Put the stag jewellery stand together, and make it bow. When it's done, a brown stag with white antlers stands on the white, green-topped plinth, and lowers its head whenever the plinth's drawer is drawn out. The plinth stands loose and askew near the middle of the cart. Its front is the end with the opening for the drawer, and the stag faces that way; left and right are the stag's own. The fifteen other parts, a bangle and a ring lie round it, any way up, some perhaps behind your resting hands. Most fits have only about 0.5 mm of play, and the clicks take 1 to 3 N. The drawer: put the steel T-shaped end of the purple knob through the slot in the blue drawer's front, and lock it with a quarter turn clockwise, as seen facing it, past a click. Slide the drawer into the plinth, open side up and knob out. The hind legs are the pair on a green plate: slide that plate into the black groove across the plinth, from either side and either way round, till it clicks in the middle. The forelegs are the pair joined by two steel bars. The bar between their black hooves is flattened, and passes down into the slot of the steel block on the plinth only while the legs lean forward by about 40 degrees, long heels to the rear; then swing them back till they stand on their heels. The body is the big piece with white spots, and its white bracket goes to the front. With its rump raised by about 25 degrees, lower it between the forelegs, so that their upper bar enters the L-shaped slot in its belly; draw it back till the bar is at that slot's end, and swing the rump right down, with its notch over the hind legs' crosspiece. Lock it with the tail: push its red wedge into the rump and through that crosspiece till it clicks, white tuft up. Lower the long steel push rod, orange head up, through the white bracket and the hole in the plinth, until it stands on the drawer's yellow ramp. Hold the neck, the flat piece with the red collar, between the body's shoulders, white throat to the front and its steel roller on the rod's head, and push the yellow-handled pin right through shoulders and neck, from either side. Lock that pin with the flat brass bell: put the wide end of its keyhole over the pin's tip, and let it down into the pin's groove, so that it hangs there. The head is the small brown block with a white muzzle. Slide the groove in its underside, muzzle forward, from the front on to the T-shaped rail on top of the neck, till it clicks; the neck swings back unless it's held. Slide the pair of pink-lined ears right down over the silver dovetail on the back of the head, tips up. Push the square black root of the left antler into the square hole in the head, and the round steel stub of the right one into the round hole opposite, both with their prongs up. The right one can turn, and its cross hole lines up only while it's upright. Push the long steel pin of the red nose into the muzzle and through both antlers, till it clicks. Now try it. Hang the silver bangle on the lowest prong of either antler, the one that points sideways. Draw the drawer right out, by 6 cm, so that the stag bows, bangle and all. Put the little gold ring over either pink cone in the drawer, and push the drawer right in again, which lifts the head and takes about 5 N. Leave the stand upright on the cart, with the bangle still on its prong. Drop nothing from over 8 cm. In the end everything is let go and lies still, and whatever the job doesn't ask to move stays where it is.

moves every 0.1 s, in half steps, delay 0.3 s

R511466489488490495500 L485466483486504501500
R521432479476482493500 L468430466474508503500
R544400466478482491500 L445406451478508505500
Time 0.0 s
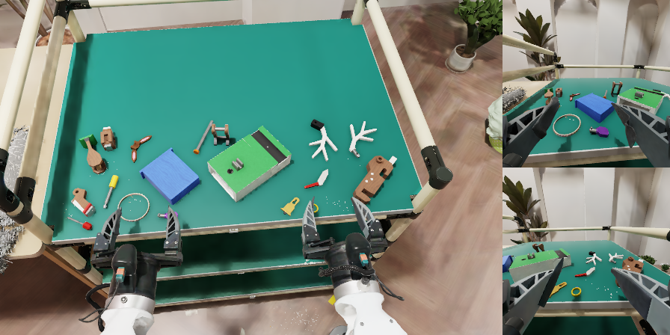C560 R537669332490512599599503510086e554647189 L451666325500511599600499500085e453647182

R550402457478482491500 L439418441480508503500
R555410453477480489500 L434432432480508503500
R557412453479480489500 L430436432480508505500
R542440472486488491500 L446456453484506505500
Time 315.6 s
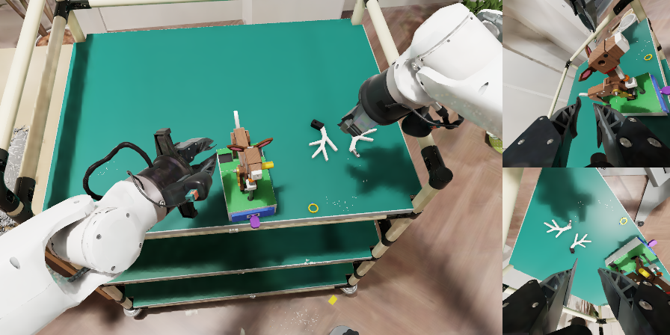C560 R544645359473590535432508427042e587559267 L482642343549542576522579442022e396601238

R507554524504516508500
R509566521502516508500
R507546514502512504500
R499536514502508504500
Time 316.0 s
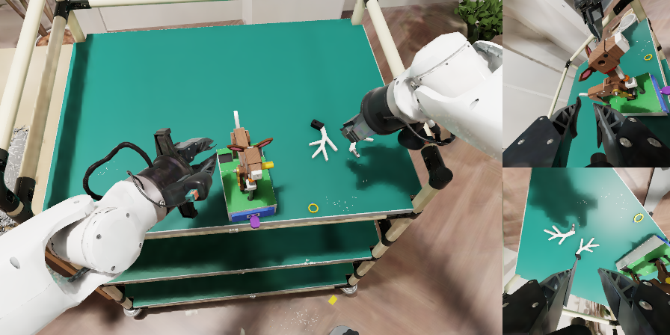C560 R548656363473588539424506435042e587566269 L482642343549542576522579442022e396601238

R493532516502508504500
R497534514502508504500
R495526512502506504500
R497522510500506502500
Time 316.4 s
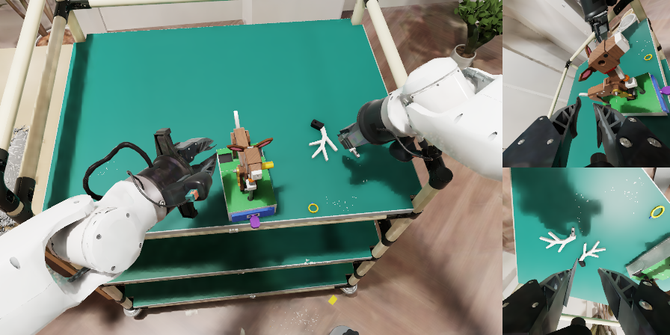C560 R549665366473586543419504442042e586573270 L482642343549542576522579442022e396601238

R496516508500504502500
R498514508502504502500
R498512508
R496514506500504502500
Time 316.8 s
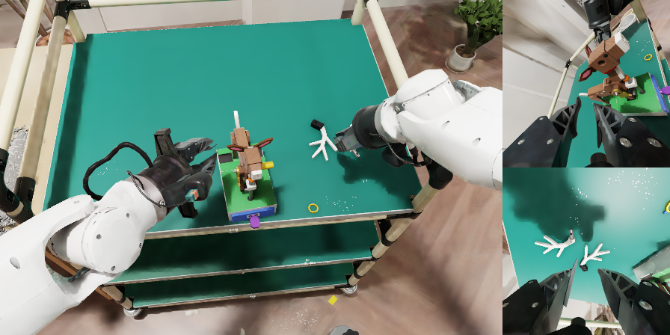C560 R548670368474586545416503445042e584577272 L482642343549542576522579442022e396601238

R496512508
R498508504
R498502502
hold
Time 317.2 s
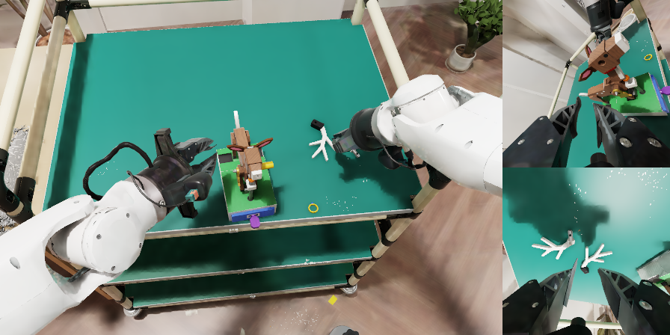C560 R548673369474585546415502448042e582579272 L482642343549542576522579442022e396601238

hold
hold
R496518506502502502486
R494534508502502502486
R496536502498500500492
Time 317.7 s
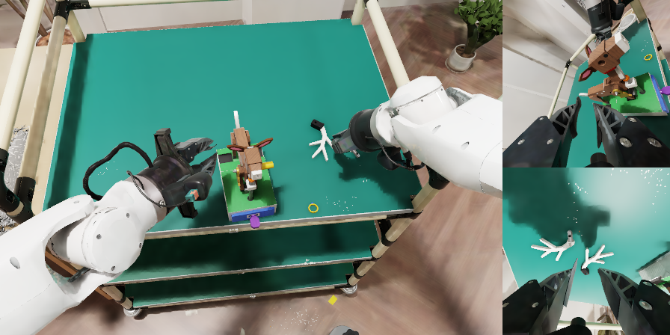C560 R548674369474585546415502448042e581580273 L482642343549542576522579442022e396601238

R496528506500500500491
R498522508502500500492
R496522504
R498516504
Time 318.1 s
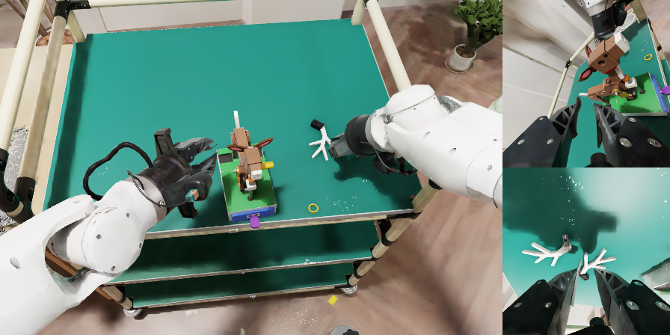C560 R547679371473584547414502448027e579584274 L482642343549542576522579442022e396601238

R498510504
R498508504
R496510506
R496514508
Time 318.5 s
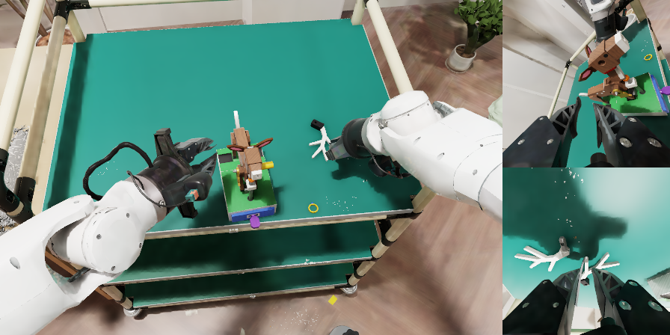C560 R546683371473584547414502448021e576587274 L482642343549542576522579442022e396601238

R498512508
R500506504500500498480
R500500502500500498480
R500500500500500500492
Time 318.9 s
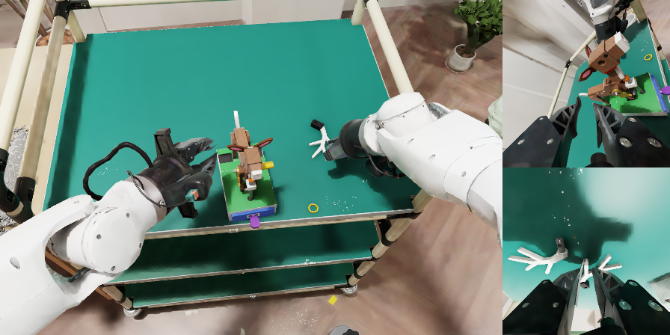C560 R546685373473584547414502448021e574590275 L482642343549542576522579442022e396601238

hold
hold
hold
hold
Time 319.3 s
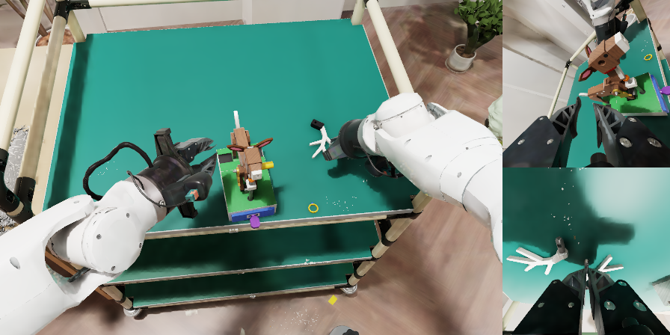C560 R546685373474584547414502448005e573590275 L482642343549542576522579442022e396601238

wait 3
R498470500500496500496 L496488492493496488505
R498440498500490498496 L493476482485494475505
R500446504500492500496 L491478487491494481500
R494448498500488498496 L493478488493496484500
R492440492500482496496 L495474480489496481500
R490420495502480496496 L491468479489494479500
R496452498500488496496 L493480488493496488500
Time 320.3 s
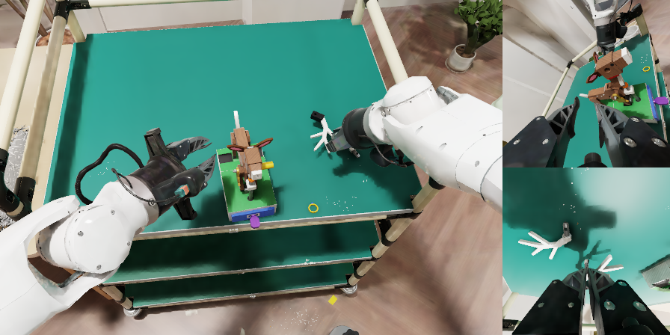C560 R545677373471585545418502443005e576584275 L482639341552541575534570437026e394601235

R490454493500488498496 L493480488493496488500
R483444485500482496496 L495472480491494481500
R481426487502478496496 L493466478489494479500
R488454491500486498496 L495480486493496488500
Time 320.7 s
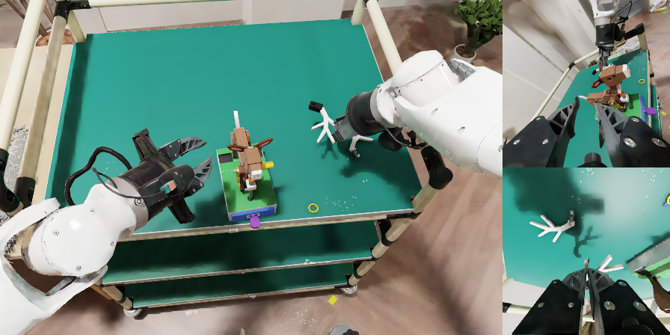C560 R543665371468585542425504434005e578576274 L481635337555540573544561434026e392600231

R487458489500488496496 L497478488495496488500
R477450479500482494496 L497472480491496481500
R469432480502478496496 L495466478489494479500
R483458487502486498496 L497478488495496490500
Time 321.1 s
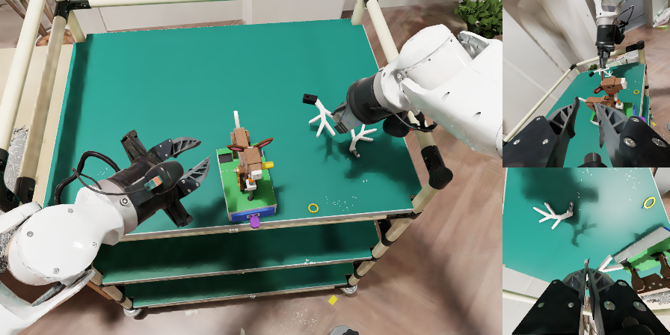C560 R540655368465586538433506426005e579568273 L480630333557539572553550432026e390598228

R481460485502486498496 L499482490495496490500
R471454474500480496496 L499476488489494481500
R463438474500476496496 L499472484489494479500
R475462485500484496496 L499482490495496488500
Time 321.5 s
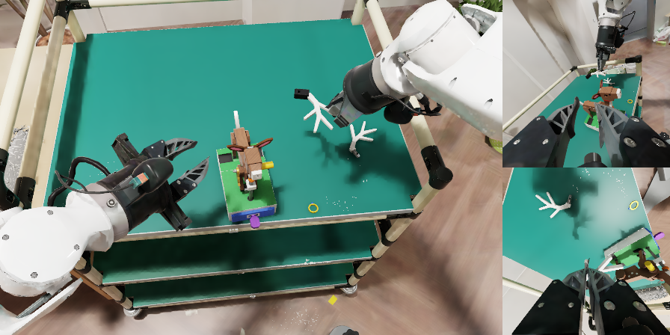C560 R536645365463587534443508418005e580562271 L480625330559537572560539430026e388597225

R473464483502484496496 L500488494493496488500
R466460470502478496496e500478492 L502484496489494481500
R456446468502474496496e494472492 L502482496489494479500
R469466480500486498496 L502488496495498488500
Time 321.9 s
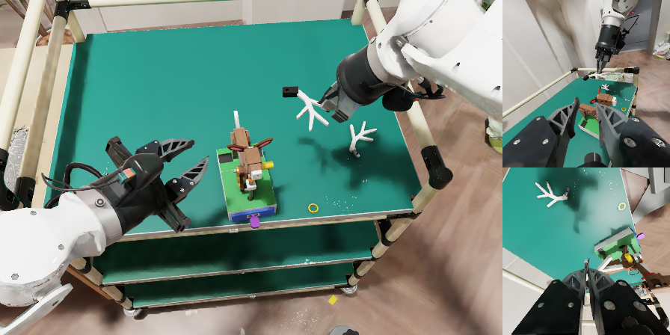C560 R530636360461588528455509411005e579556270 L480621327561534571566526430026e387596223

R467468480502484496496 L504494502495496488500
R460464468500476494496 L508496506489494481500e508520502
R456458468502474496496 L510498507489496481500e508522504
R456462468502474496496 L504500506495496490500
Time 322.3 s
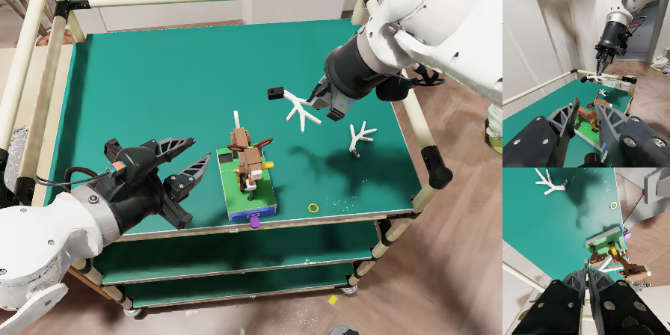C560 R524628355460589523468510406005e578551269 L481618326563532571571514431026e387597222

R450464461500470494496 L500498504
R457472472500476496496
R465478476502476496496
R469482476502474494496
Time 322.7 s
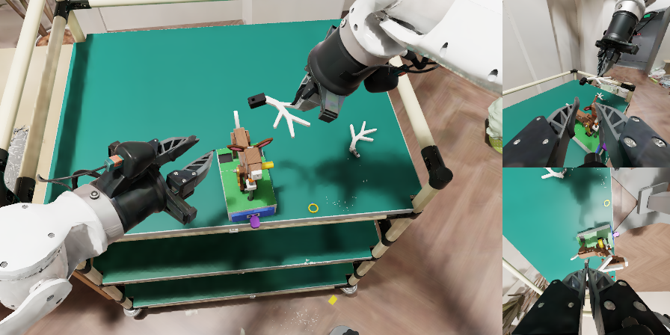C560 R515621348460590516486511402005e574547268 L482618327564530571574503433026e388600222

R467482478502476496496
R482490491502488498496
R486496491500488498495
R483496487500482496495
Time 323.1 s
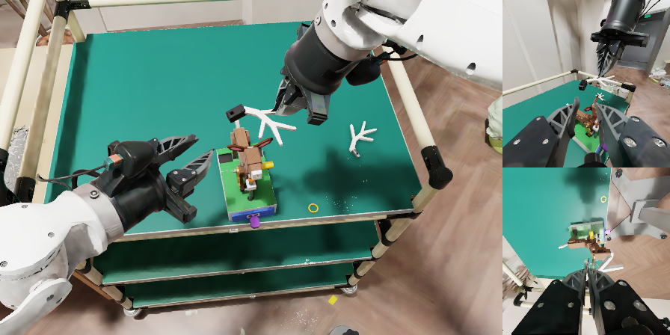C560 R508617342461591509505512401006e570544268 L482618327564530571574503433026e388600222

R481498489502482496496
R484498491502484498496
R490500493500490498495
R492504496500488498496
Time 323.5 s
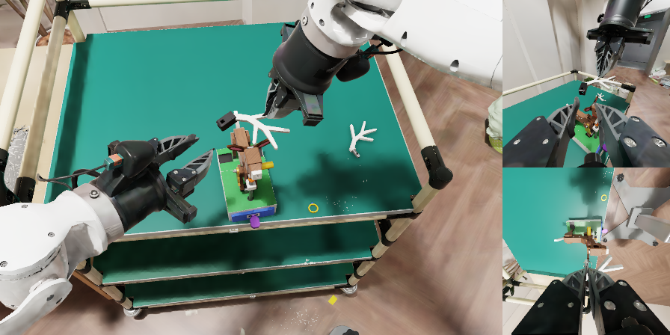C560 R505616339462592505516512402006e567543268 L482618327564530571574503433026e388600222

R492510496500480496495
R490512495500478496496
R492510498500484498496
R496504500500494498495
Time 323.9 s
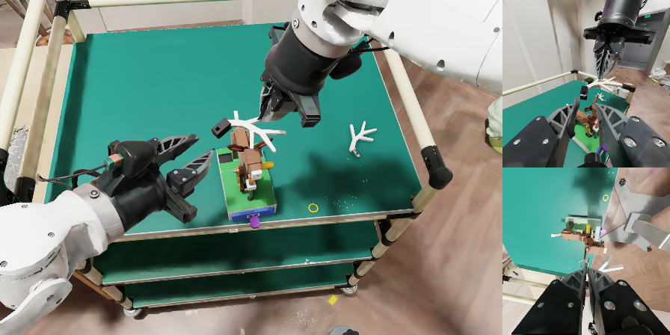C560 R503617338463593501526512404006e565544269 L482618327564530571574503433026e388600222

hold
hold
hold
hold
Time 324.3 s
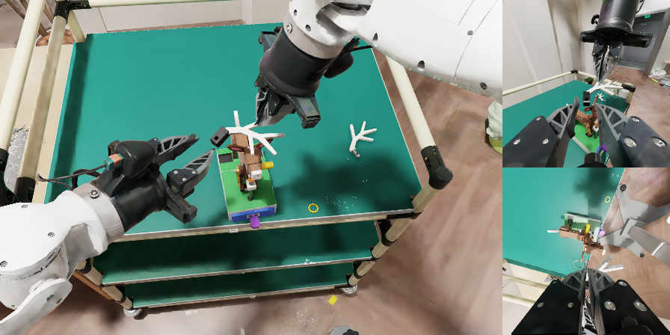C560 R502618337465594498535511407006e562545270 L482618327564530571574503433026e388600223

L507506510
L515510519
L513510519498502500500
L511508517
L509506515
L509506513
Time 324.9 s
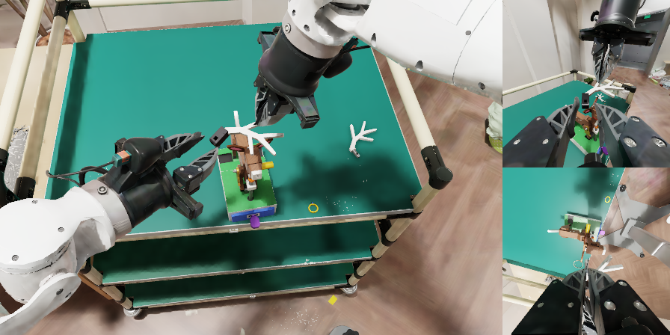C560 R502618337465594498535511407006e562545270 L484619329564530571574502432026e390601225

L505506510
L505506510
L505506512
L507504512
